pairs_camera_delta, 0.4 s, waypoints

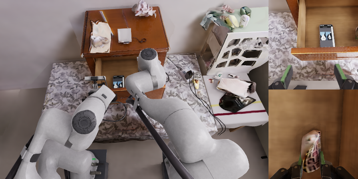R 64 -38 1005, 1 33 94, 99 -10 2, 36. L -159 28 799, -5 -19 98, 100 -8 3, 90. Camera 1187, -1 -48 -87

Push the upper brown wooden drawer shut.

R: position x=-6 y=+3 z=+4 rotation rx=+0.2 ry=-0.4 rz=+1.3 grip=+35 | L: position x=+1 y=+0 z=-2 rotation rx=-0.1 ry=+0.1 rz=+0.2 grip=+1
